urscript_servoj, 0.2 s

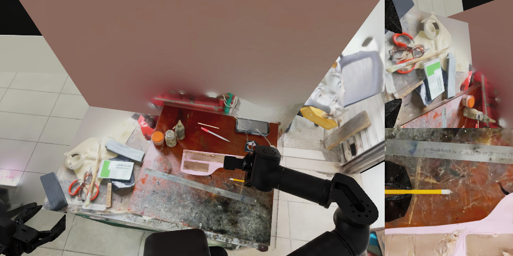R joints -116 -65 121 -127 -43 68 45, 377 -304 18, 1 0 -100, 97 -23 1, 8. L joints 23 25 71 -152 -4 75 -94, 274 440 170, 76 -31 -57, -38 -93 0, 95. Camera 79 -38 1092, 48 -3 -88, -6 -100 0
servoj([-2.0187, -1.1269, 2.1035, -2.2249, -0.7426, 1.1827, 0.7903]) # right
rq_move(235) # right
servoj([0.3969, 0.4384, 1.2331, -2.6540, -0.0678, 1.3129, -1.6412]) # left
rq_move(0) # left

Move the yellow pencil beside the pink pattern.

rq_move(180) # right
